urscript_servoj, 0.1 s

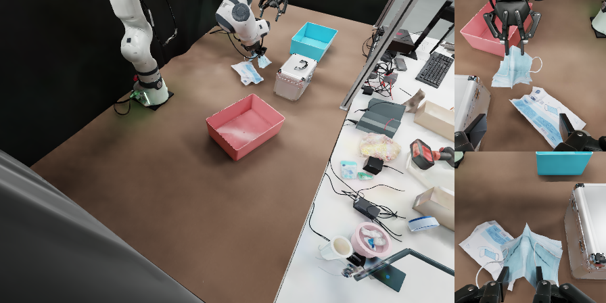R joints 33 0 0 -133 56 141 -101, 441 -150 236, 0 61 -79, 100 0 0, 36. L joints -27 -4 -17 -126 -48 143 79, 400 45 332, 2 -63 -78, -100 -2 -1, 88. Camera 859 -1158 865, -29 50 -82, 85 52 2
servoj([0.5705, 0.0054, -0.0053, -2.3250, 0.9781, 2.4652, -1.7660]) # right
rq_move(152) # right
servoj([-0.4738, -0.0727, -0.3042, -2.2078, -0.8403, 2.4895, 1.3741]) # left
rq_move(1) # left

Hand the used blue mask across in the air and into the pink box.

servoj([0.5167, -0.0297, -0.0562, -2.3506, 0.9376, 2.3869, -1.8156]) # right
rq_move(254) # right
servoj([-0.4685, -0.0953, -0.2998, -2.2144, -0.8145, 2.4558, 1.3608]) # left
rq_move(0) # left
